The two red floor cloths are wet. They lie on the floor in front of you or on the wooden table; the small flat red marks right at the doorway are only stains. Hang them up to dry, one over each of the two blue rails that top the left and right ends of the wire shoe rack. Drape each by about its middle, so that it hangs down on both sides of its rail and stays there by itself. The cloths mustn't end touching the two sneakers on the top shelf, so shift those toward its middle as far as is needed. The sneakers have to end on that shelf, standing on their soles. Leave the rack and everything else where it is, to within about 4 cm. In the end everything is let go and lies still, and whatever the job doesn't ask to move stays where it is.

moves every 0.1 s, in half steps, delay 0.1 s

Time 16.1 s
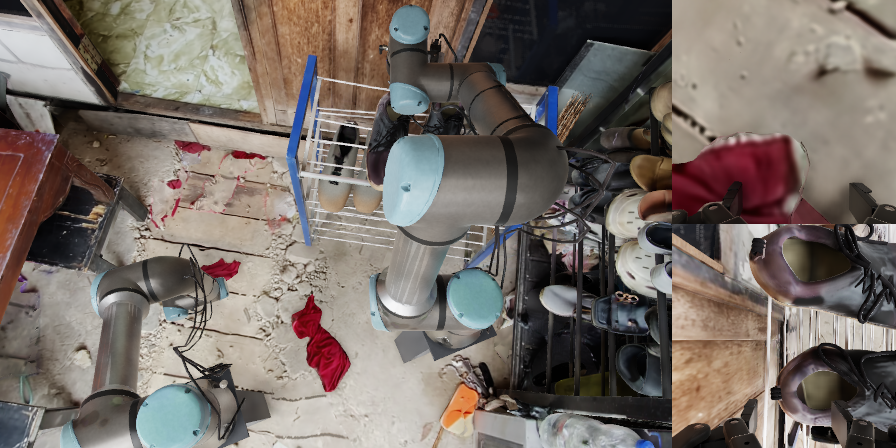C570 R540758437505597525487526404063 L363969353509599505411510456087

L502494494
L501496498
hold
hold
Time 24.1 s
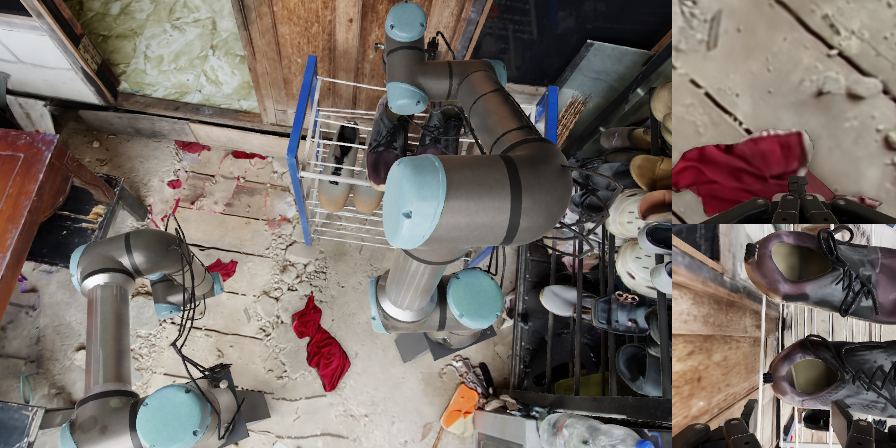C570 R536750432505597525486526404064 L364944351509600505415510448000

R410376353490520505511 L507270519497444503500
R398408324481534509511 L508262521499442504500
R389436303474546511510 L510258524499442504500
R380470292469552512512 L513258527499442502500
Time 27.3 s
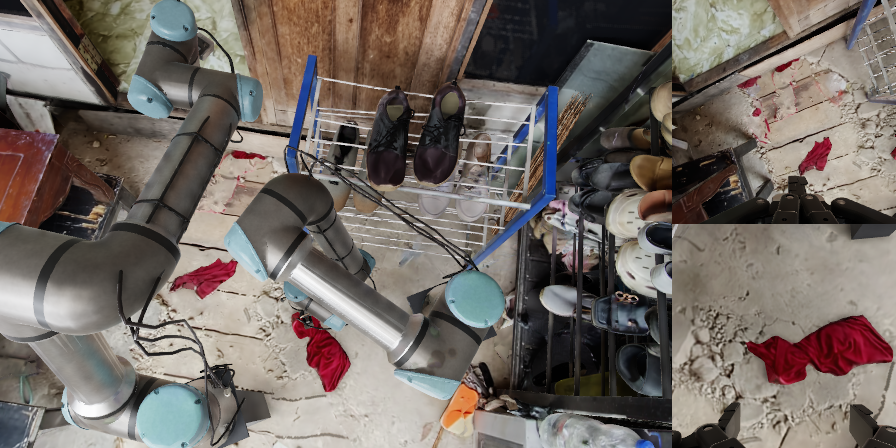C570 R475889317500600500528500404088 L416738410476597510583526451000

R515684365501478498500 L706396571512440522500
R514670373501480498500 L712412565512446522500
R514656381501482498500 L719430558512452524500
R513624406500486500500 L721474544510464524500
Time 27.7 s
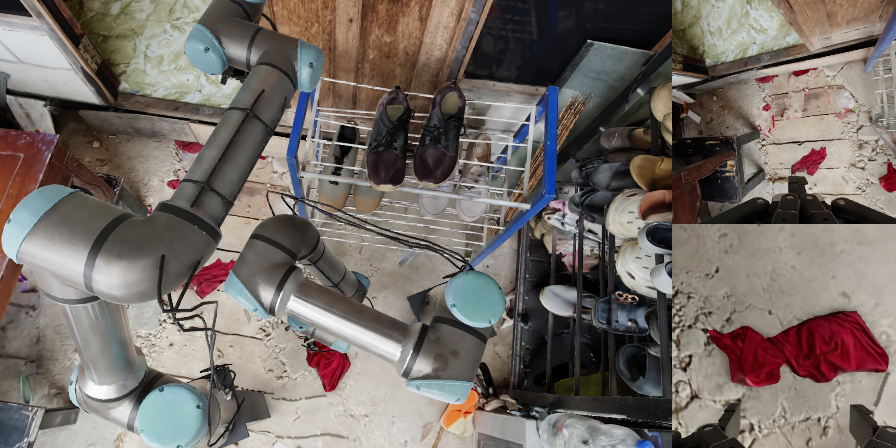C570 R476908303500600500536500407088 L437727418467594508589534471000

R511596426500488500500 L721512529508476523500
R510564453498492499500 L683570516505486518500
R507538471 L641614508504494514500
R505522485 L598646502502498509500
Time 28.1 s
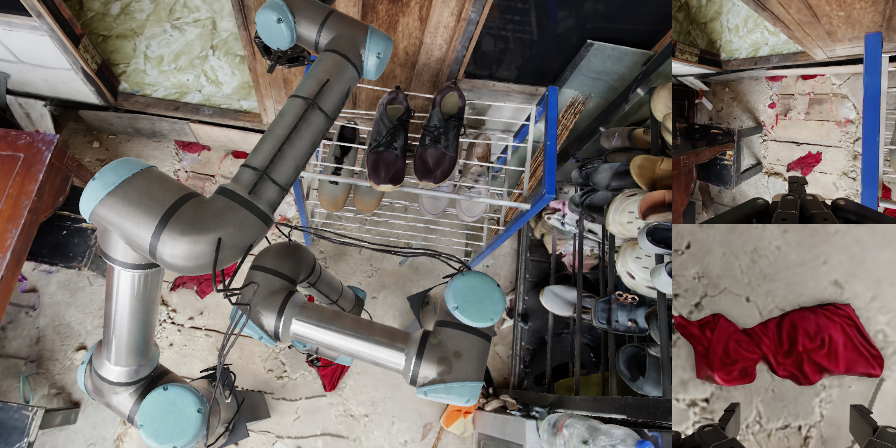C570 R477922292500600500542501409088 L463724423457590506589544486000

R505510491 L565664500
R504506495 L552656494
R503504497 L550638494
R503502497 L557616490
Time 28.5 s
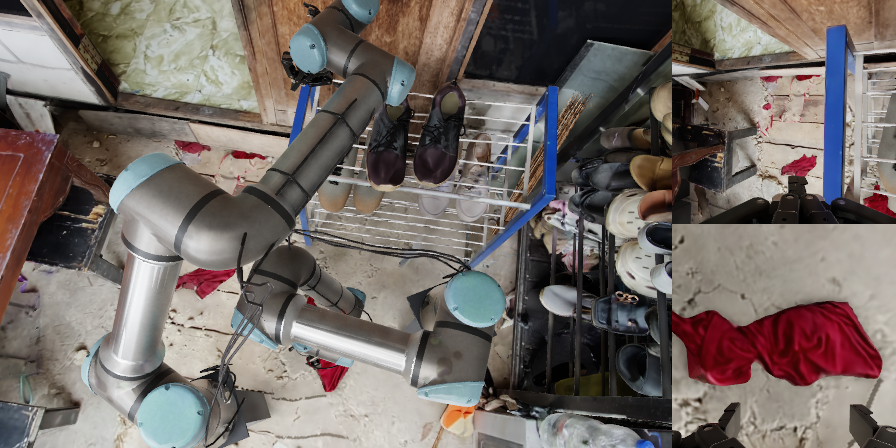C570 R477925291500600500543500410088 L476743424454588506587547487000

L566596488
L566576488
L562562489
L544544492
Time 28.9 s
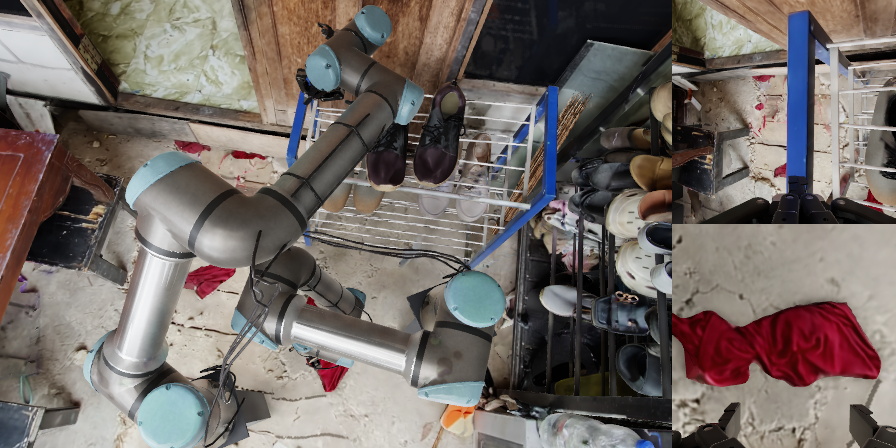C570 R477925290500600500543500410088 L483754423453588507587547487000

L529528494
L518516497
L509510498
L504506499
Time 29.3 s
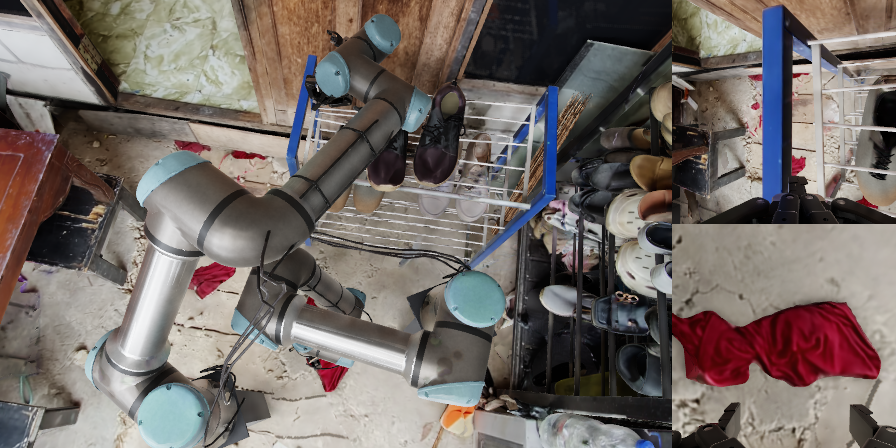C570 R477925290500600500543500410088 L487758422453588506587547487000

L504504499
L502504501
hold
hold
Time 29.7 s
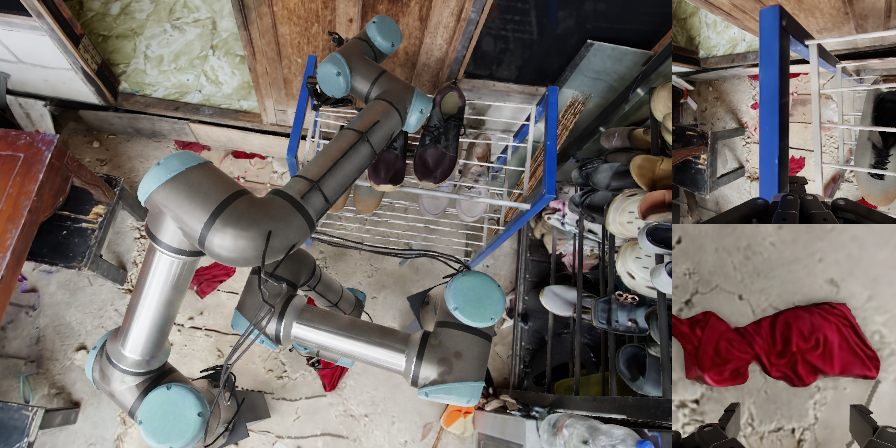C570 R478925290500600499543499410088 L487759422453588506587547487000

hold
hold
hold
L494486500501502498514
L487474500501502496508
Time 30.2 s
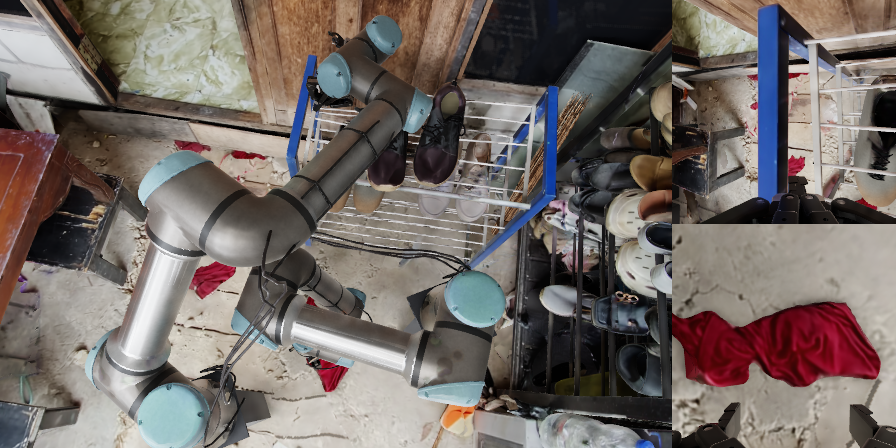C570 R477925290500600500543500410088 L487759422453588506587547487000

L468438501500508492534
L450404500500514487534
L398390493495530480540
L352384486491544474540
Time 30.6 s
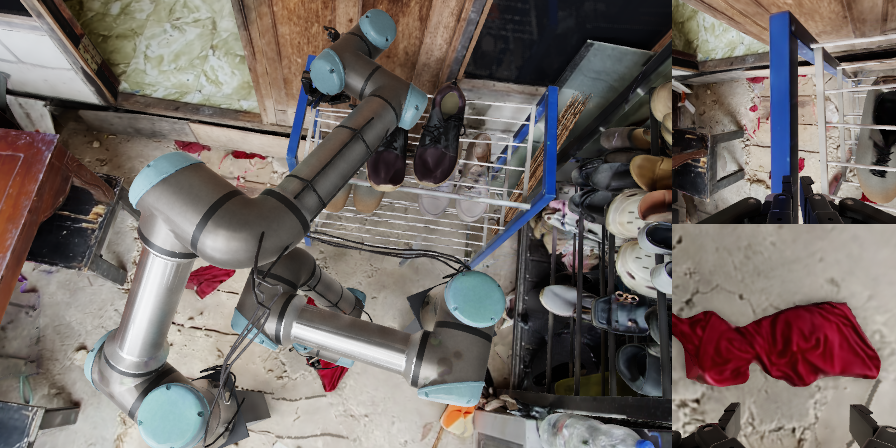C570 R477925290500600500543500410088 L485755422455589507588545485010

L305402476488558471540
L270420468484568468540
L250452458484576468540
L237476450484578468537
